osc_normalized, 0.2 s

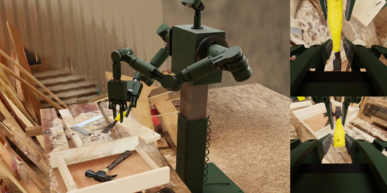R 457 44 151, 53 60 -60, 75 -66 0, 34. L 500 96 148, 0 0 -100, -76 65 0, 28. Camera 941 1742 896, -32 -88 -34, -94 34 0

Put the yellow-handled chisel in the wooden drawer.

[-0.001, 0.002, 0.001, 0.001, -0.004, 0.003, 1.00, 0.001, 0.002, 0.001, 0.002, -0.005, 0.005, 1.00]
